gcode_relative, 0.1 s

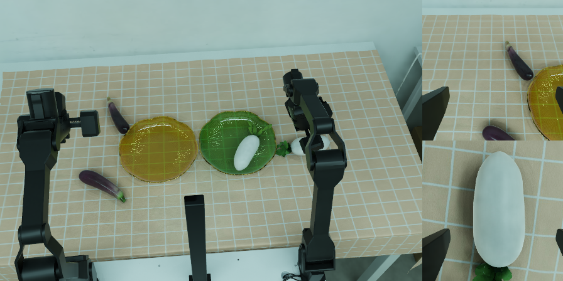R 393 -361 86, 3 -30 -95, -99 -11 1, 85. L 351 307 309, 76 0 -65, 0 -100 -1, 86. Camera -380 2 1250, 56 -5 -83, -9 -100 0

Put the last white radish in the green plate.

T1 G91 G1 X2.5 Y-5.1 Z-17.4 A0.0 B0.0 C0.0 S85.9
